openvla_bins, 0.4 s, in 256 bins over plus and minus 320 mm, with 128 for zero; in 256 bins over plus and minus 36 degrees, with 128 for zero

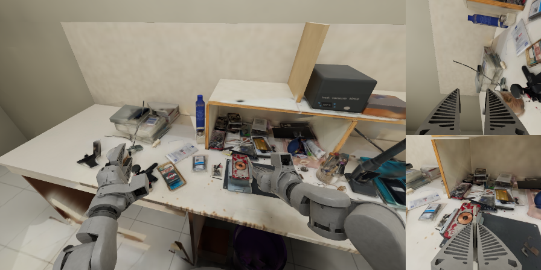R 214 139 666, -12 -4 99, 99 -2 12, 5. L -277 67 588, -20 -50 84, 12 84 53, 57. Base. Camera 633, 0 -81 -59

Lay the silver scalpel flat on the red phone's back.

114 121 145 132 127 116 0 128 128 128 128 128 128 125 128 128 128
